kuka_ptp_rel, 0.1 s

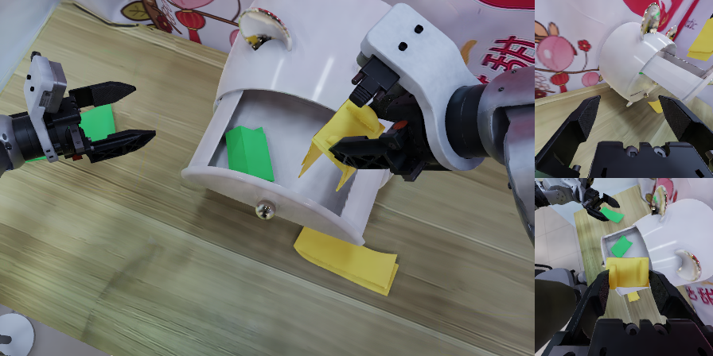R joints -119 -40 60 30 53 74 67, 313 19 316, 7 64 -77, 95 -28 -14, 49. L joints -14 83 -21 25 -87 1 -62, 311 269 174, 70 -69 -20, -63 -72 30, 82. Camera 110 16 711, 32 13 -94, 39 -92 0

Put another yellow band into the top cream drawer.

R: PTP_REL {A1 -0.05, A2 0.86, A3 -0.04, A4 0.72, A5 -0.05, A6 0.02, A7 0.10}
R: GRIP(7.8)
L: GRIP(81.8)
